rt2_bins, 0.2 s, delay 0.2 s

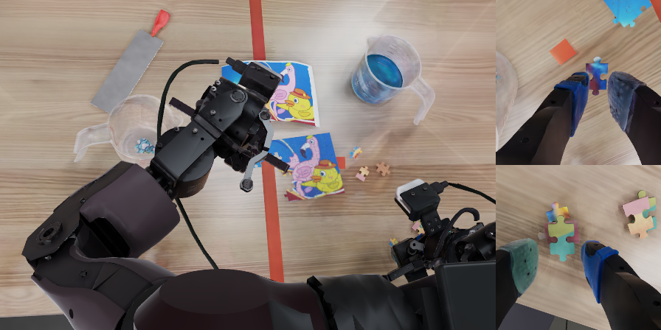R 145 -189 17, 19 9 -98, 41 -91 0, 26. L 281 82 92, 17 -12 -98, -54 -84 1, 12. Camera 2 199 853, 31 -18 -93, -6 -98 17

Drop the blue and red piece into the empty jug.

0 128 128 128 128 128 128 197 134 149 135 128 128 128 227
